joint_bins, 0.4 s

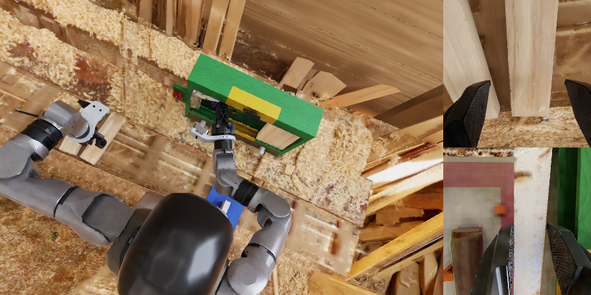R joints -68 -22 86 0 -9 52 -31, 375 69 195, 86 51 6, -6 -2 100, 26. L joints 17 88 9 -2 -79 70 -8, 137 346 64, 4 0 -100, -1 -100 0, 62. Camera 71 32 857, 28 -3 -96, 46 -87 16

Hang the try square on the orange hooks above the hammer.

130 122 128 122 128 129 129 0 128 128 128 128 128 128 128 196
